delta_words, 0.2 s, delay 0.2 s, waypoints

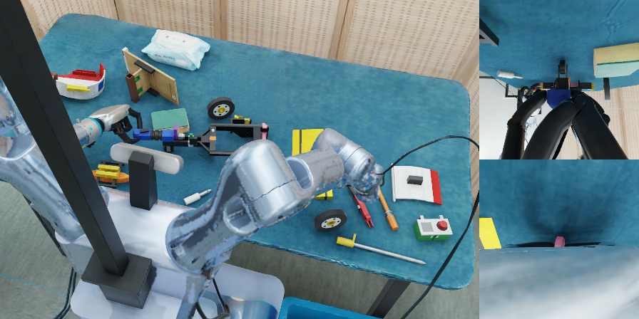R 75 1047 695, 5 96 26, -100 4 4, 9, tips -4 101 105, -24 109 136, -25 80 84, -39 82 69, -57 80 62. L -258 987 809, 83 55 -7, 9 -1 100, 27, tips 26 93 114, 56 115 139, 46 80 85, 53 84 62, 67 80 48. Camera 1058, 1 80 59, 100 -1 0

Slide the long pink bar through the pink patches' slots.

R away 18 cw 1 close 9t500500501 L right 0 tipaway 0 close 27t500500500i500500500
